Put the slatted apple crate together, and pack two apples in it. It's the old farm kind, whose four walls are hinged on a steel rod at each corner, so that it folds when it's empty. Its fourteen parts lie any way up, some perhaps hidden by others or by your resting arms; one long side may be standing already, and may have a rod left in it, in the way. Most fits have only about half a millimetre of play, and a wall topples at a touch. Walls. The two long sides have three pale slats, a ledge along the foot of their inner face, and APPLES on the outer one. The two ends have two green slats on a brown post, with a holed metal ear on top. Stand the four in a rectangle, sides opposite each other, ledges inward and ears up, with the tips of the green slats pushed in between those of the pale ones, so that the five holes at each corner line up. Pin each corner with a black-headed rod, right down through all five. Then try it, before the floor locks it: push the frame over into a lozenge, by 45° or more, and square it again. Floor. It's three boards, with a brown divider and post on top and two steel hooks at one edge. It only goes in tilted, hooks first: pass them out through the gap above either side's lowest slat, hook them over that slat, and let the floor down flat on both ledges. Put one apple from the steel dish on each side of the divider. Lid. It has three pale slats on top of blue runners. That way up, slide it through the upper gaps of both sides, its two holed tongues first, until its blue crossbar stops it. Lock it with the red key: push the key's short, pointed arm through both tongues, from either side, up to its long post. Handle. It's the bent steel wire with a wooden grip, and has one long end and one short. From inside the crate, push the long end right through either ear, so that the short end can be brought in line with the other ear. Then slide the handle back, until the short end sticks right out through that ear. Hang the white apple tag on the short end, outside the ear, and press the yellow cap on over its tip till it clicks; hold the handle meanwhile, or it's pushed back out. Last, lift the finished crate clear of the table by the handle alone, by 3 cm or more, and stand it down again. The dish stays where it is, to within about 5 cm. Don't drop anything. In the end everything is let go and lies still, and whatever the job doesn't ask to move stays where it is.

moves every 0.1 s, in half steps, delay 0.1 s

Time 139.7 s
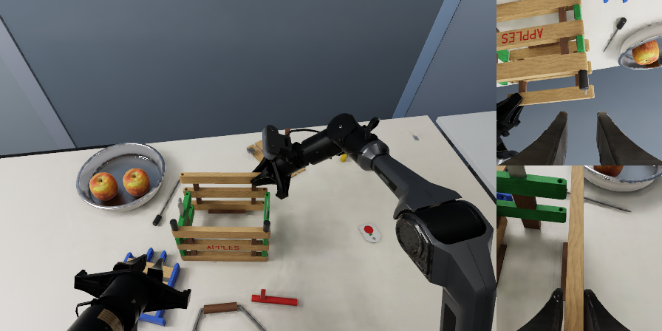C549 R500650369426567500500500600012 L457629310509562578402492517023

R509502505
R509502505
R509502505
R507502505
R504502502
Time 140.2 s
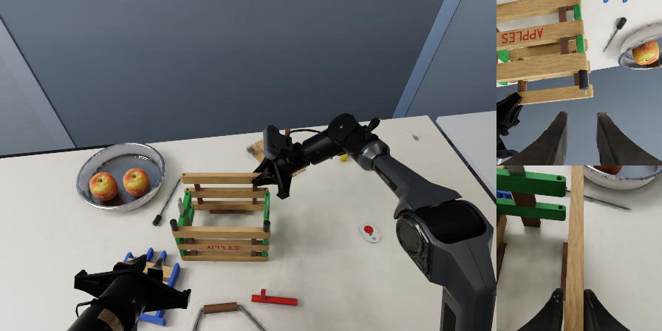C549 R500650370426567501501500600012 L457629310509562578402492517023

hold
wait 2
R502512498
R502522496
R502524496
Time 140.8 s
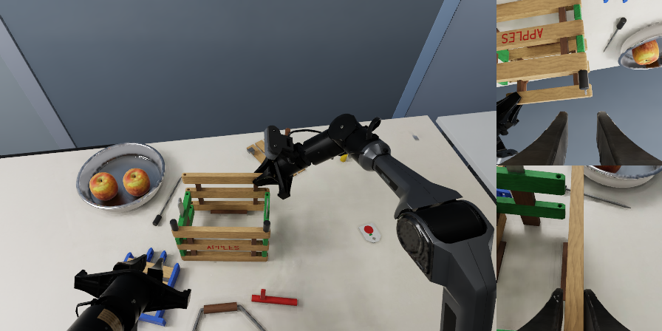C549 R501652369426567500501501600012 L457629310509562578402492517023

R502520500
R500512502
R498508502
R496506500
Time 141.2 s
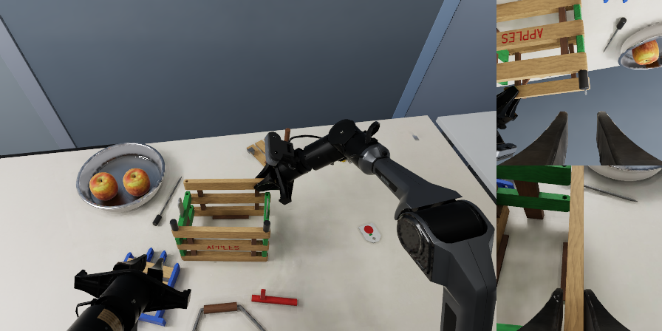C549 R502654368426567499500501600012 L457629310509562578402492517023

R496504496
R499504492
R497504490
R497504488
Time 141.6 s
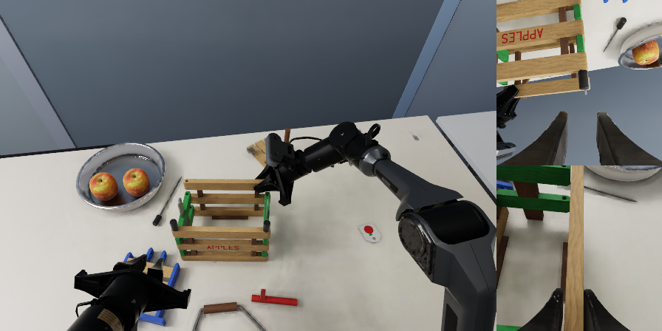C549 R502655368426567500502501600012 L457629310509562578402492517023

R497502488
R498502486
R496502483
R496502479
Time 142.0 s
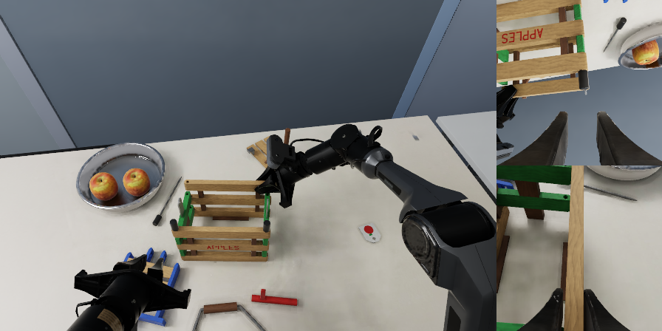C549 R502655367426567502503500600012 L457629310509562578402492517023

R495502477
R494502481
R492502485
R491502489
